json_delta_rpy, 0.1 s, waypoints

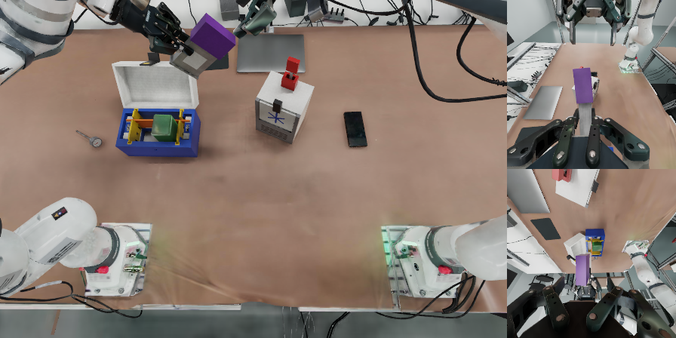R 464 75 519, 1 70 -72, -100 3 1, 85. L 479 208 431, -1 -70 -71, -100 -2 4, 25. Camera -16 32 933, 31 2 -95, 0 -100 -2

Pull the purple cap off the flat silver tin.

{"right": {"position": {"x": -0.3, "y": 12.6, "z": 0.9}, "rotation": {"roll": 0.4, "pitch": 0.6, "yaw": 0.1}}, "left": {"position": {"x": -13.0, "y": -2.0, "z": 17.6}, "rotation": {"roll": -0.6, "pitch": -2.1, "yaw": -1.5}, "grip": 0.00}}
